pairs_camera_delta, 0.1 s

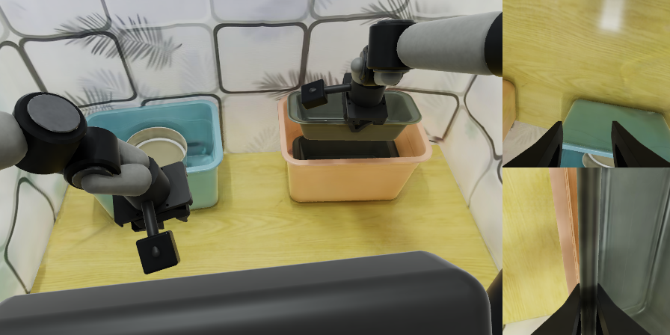R 200 -80 744, 5 51 86, 5 -86 50, 8. L -120 78 589, 15 51 84, -95 30 -1, 34. Camera 790, -3 -65 -76

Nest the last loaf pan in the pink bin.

R: position x=+9 y=-16 z=+25 rotation rx=-0.2 ry=-1.7 rz=-1.2 grip=-8 | L: rotation rx=+0.1 ry=+0.0 rz=+0.0 grip=+2
